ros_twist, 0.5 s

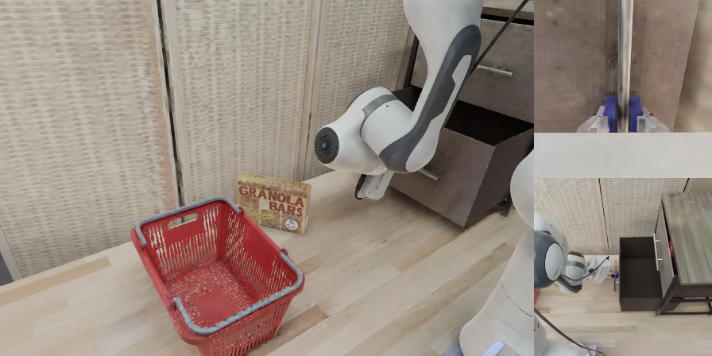R 388 -195 136, 1 -93 -38, -2 38 -93, 11. Camera -71 524 544, 71 -48 -51, -55 -83 3

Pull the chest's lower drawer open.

twist: {linear: {x: -0.001, y: 0.036, z: 0.000}, angular: {x: 0.00, y: 0.00, z: 0.00}}
gripper: {position: 0.003}
